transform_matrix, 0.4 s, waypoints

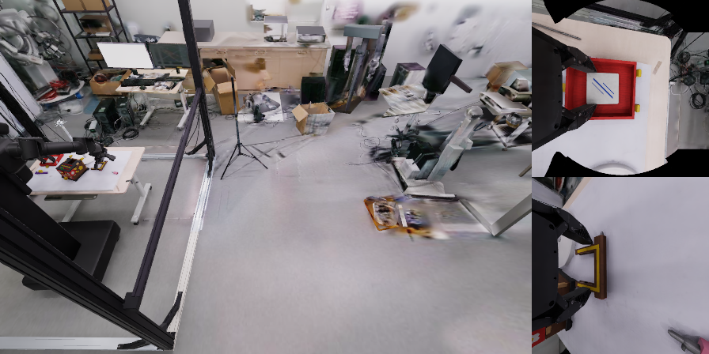R 457 -176 2, 3 49 -87, -100 7 0, 98. L 519 297 10, 26 2 -96, 6 -100 0, 77. Camera -1253 -1711 1713, 67 -1 -74, -2 -100 0
right matrix: -0.058 -0.998 0.031 0.457 -0.870 0.066 0.489 -0.176 -0.490 0.001 -0.872 0.002; gripper: 0.098
left matrix: 0.963 0.058 0.263 0.519 0.056 -0.998 0.016 0.297 0.264 -0.001 -0.965 0.010; gripper: 0.077

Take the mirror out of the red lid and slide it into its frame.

right matrix: -0.060 -0.998 0.031 0.456 -0.871 0.068 0.487 -0.177 -0.488 0.002 -0.873 0.015; gripper: 0.057
left gripper: 0.036
